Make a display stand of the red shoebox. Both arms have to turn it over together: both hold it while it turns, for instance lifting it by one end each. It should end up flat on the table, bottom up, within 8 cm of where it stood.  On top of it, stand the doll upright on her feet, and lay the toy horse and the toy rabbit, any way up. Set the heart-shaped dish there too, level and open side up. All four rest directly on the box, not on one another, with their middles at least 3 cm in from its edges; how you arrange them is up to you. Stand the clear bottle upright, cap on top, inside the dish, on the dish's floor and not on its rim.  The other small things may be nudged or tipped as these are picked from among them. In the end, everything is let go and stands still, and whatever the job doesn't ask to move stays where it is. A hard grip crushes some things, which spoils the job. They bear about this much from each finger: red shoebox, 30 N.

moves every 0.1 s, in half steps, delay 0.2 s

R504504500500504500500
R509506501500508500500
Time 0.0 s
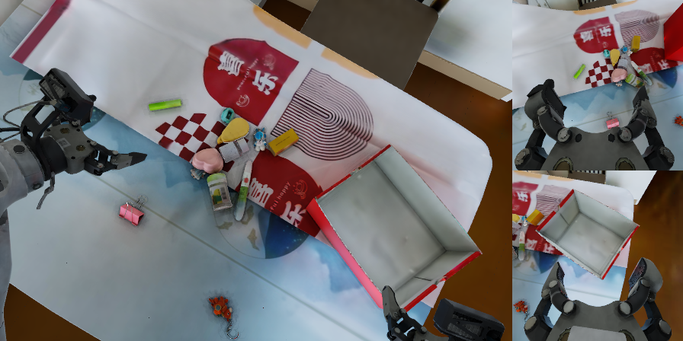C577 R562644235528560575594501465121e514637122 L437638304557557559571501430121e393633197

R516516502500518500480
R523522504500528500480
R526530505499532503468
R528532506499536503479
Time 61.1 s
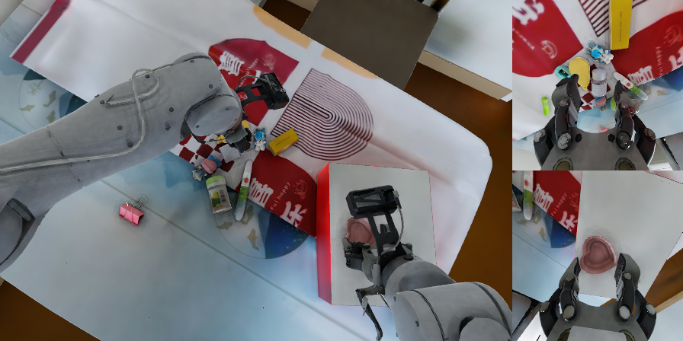C577 R542657256494592538599500517066e565600156 L488673311520597512546502411054e418585258

R503510501 L499508503505502502500
R500508500 L498506501
R497506499
hold
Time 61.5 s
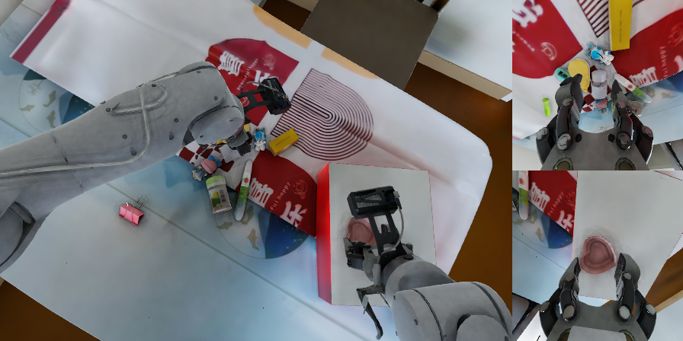C577 R543659256494592538599499516066e566600156 L488674311519597515545505411046e418586258

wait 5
L499514498
L499528498
R500502500 L497546497499498503500
L497552497
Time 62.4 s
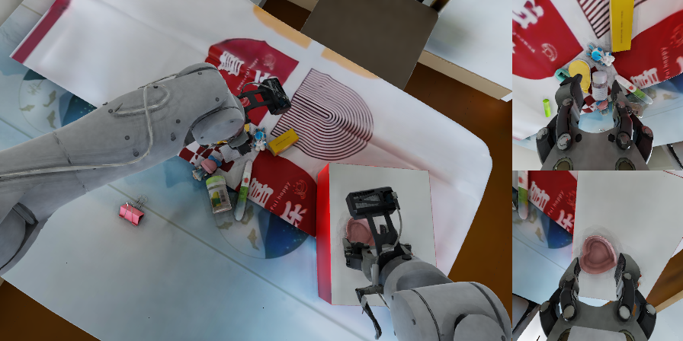C577 R542659256494592538599499516066e566600156 L488676311519597516545505411046e419587257

L499542496
R500502500 L497528497
R500502500498500501522e505490502 L497512499498498501494
R500502500498500501522e505490502 L497506499498498501494
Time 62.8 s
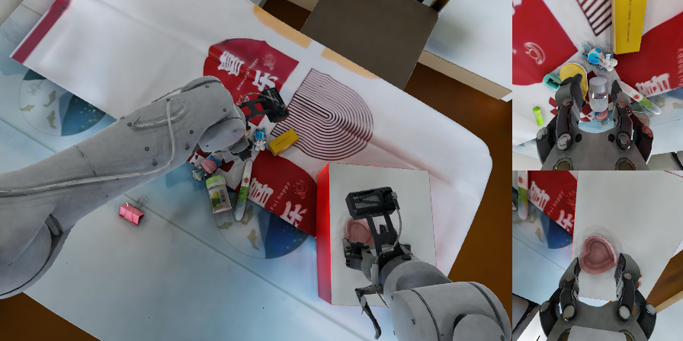C577 R542659256494592538599499516066e566600156 L488684311518597515545506411046e425590254

R504500500500502500515 L500502500500498500489
R504498500 L499502498500500500489
L499502498500500500489
L497502499500500500489
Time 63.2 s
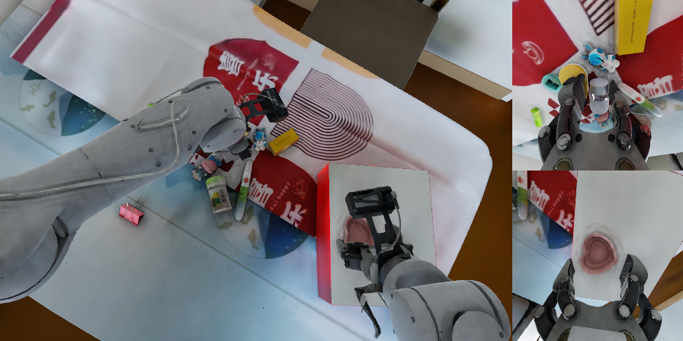C577 R542660256494592538599500516087e566599156 L488685311518597515546506411036e426591253

L497502499500500500494
L498500501500500500494
R500494500 L498492501500500500494
R499486498 L498484501500500500504
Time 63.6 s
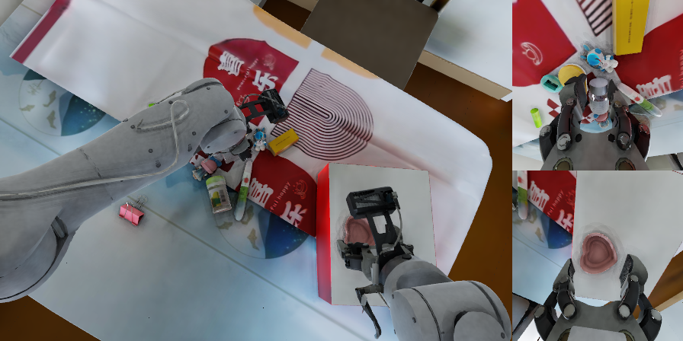C577 R542660256494592538599500516087e566599156 L488685311518597515545505411034e425591254

R502470495 L502462499
R504456494 L506440500501500497500
R524446490509498501500 L520432492506502487500
R539444485516494502500 L528436483508502482500
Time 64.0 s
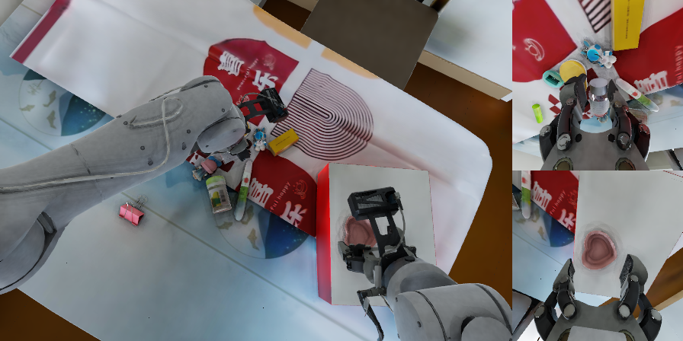C577 R542656255494593537599500516087e567597155 L488681310518597515546505411034e421589255

R562456478519496503500 L534452472508504477500
R568470475519496503500 L537464468509504475500e441514502
R568480475519496503500 L532474468510504477500e449520496
R566480476519496505500 L534478465508504476500
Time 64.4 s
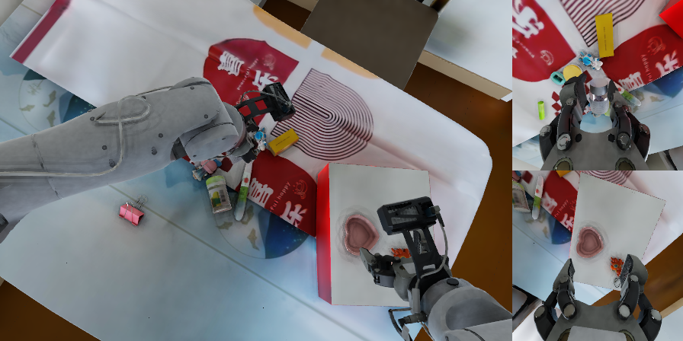C577 R552645252489586549598501521087e572594144 L494669306532592521545505411034e408587259

R570482475519496505500 L534476467508504477500
R573482473521496505500 L533478470510502477500
R552492479512500502500 L520486479505502485500
R552492479510498503500 L524482473506502483500
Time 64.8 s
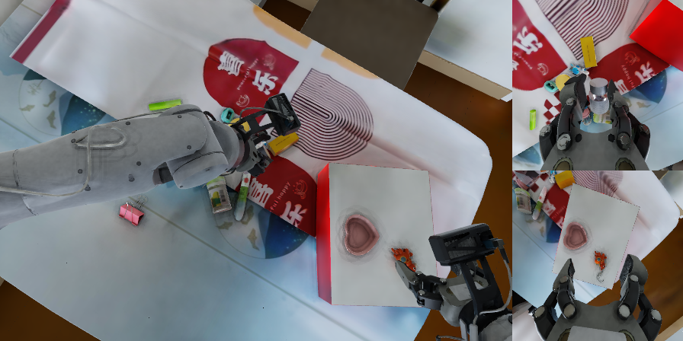C577 R562641249483578560597501526087e574591133 L500665300546585526544503410034e401590258

R555482482519494505500 L541470467512502471500
R557490482513500501500 L534480465509504479500
R535498486504500500500 L529482465509504479500
R520496492505498502500 L542468464514504469500
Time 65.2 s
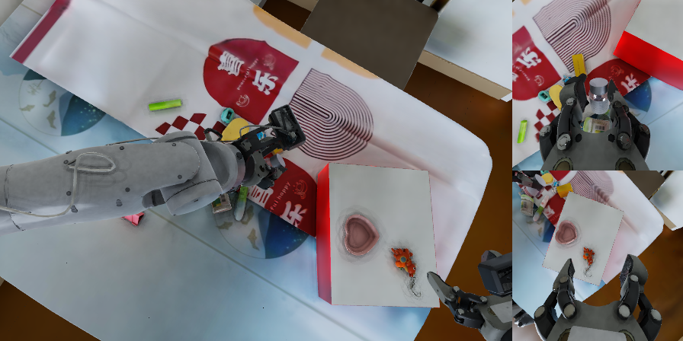C577 R574638245480570569596500528087e575588125 L507662293560574530543501410034e396593256

R519496495 L530482467507504480500e487528484
R511500496 L528482467507502480500e491532482
L543468462512502470500
L534480461506504478500
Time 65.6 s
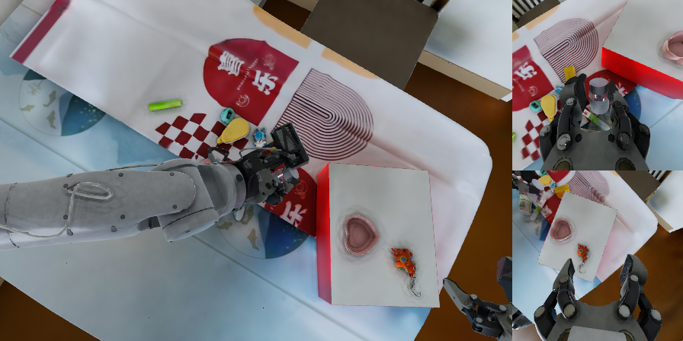C577 R577637244479568570596500529087e575587124 L514656288572559535543502410034e393598254

L533482463506504478500
L545468461514504469500
L533480463509504479500
L533484463507502480500
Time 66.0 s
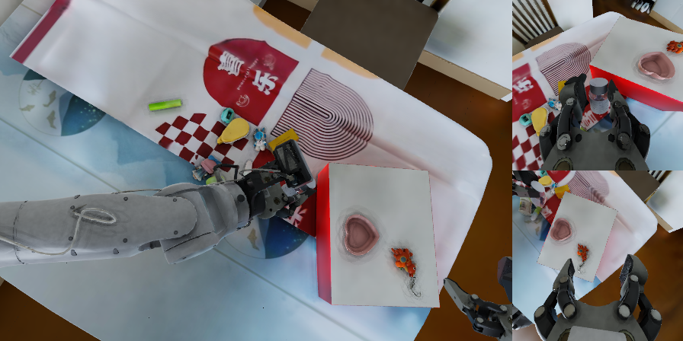C577 R577637244479568570596500529087e575587124 L520652282582544537541501409034e393602251

L543470462512502470500
L533482463507504480500
L530484467507502480500
L542468464514502469500e527538466
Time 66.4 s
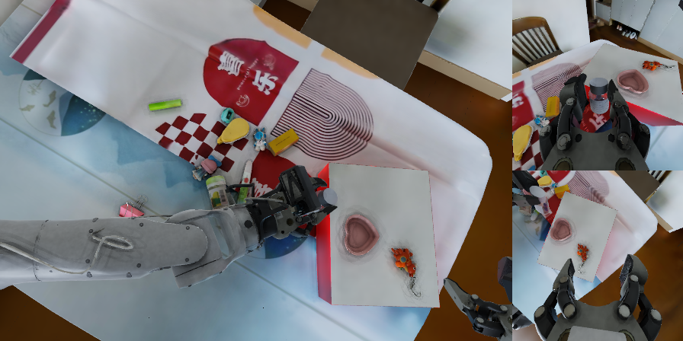C577 R577637244479568570596500529087e575587124 L528648273589526537538500408033e396609246

L533482463507504480500e521532472
L531486469505502481500
L536472471511502474500
L534480465509504479500
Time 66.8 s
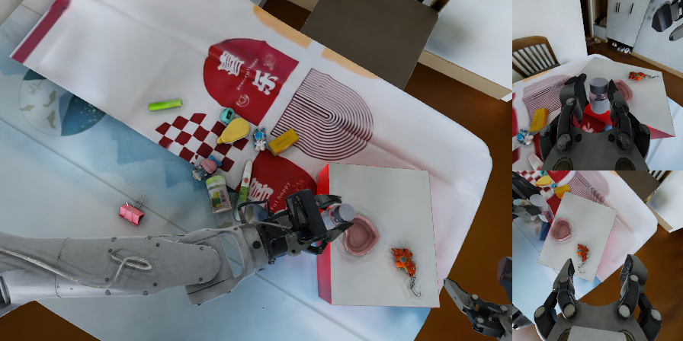C577 R577637244479568570596500529087e575587124 L535643268592506538538501407033e400614241

L528488474506502483500
L525490477506502483500
L523492476505502485500
L517494483505502490500
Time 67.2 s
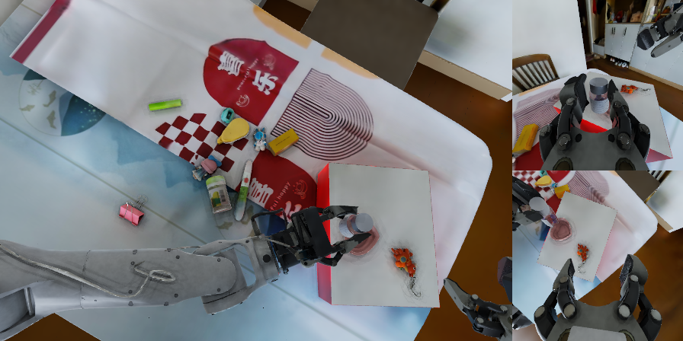C577 R577637244479568570596500529087e575587124 L540640262593492536536501407033e406617238

L513494489502502495500
L510498492502502495500
L510500492503502492500
L511506489502500495500
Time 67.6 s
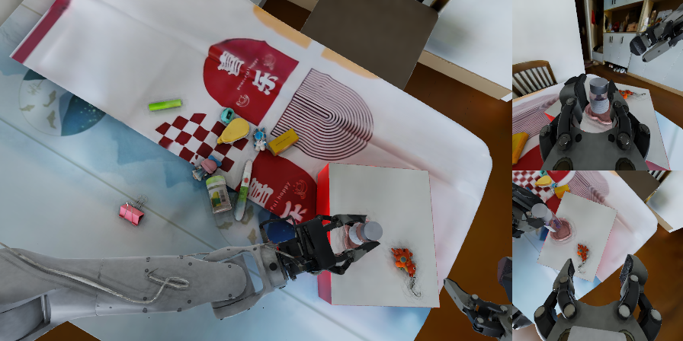C577 R577637244479568570596500529087e575587124 L543639259592485535535501406033e410619235

L509504490502500495500
L506504493
L504508499
L501504497
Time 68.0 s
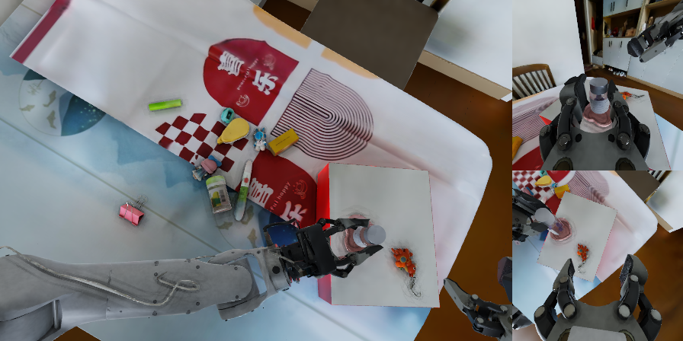C577 R577637244479568570596500529087e575587124 L544640258592481535535501406033e413620233

L503498497
L503496497
L503496497
L503494497
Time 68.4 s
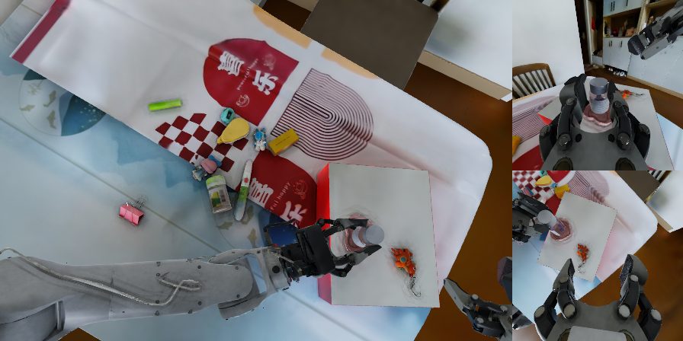C577 R577637244479568570596500529087e575587124 L544641258592480534535501406033e413620232

L503494497
L502496499
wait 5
L501506502
L501512504
L500520506
L500526504
L499524503
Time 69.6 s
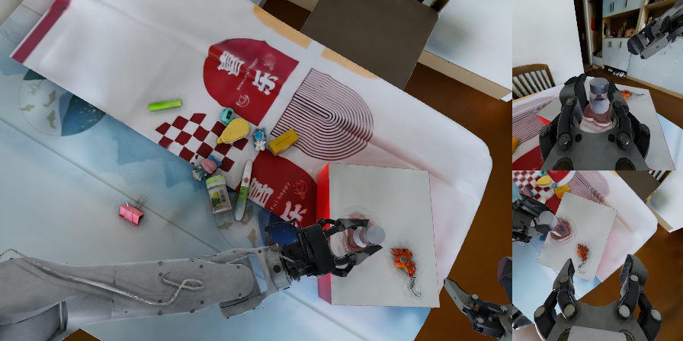C577 R577637244479568570596500529087e575587124 L545642258592480534535501406033e414620232

L500520500
L500510500499500503523
L500506500499500503523
L498504501500500500515
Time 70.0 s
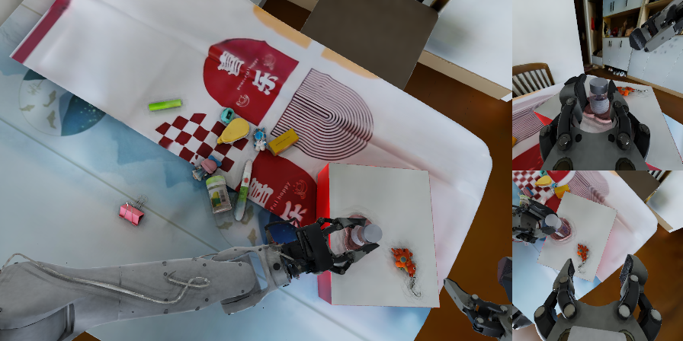C577 R577637244479568570596500529087e575587124 L545646259592480534535501406037e416621230

L497504503
L498504501
hold
hold
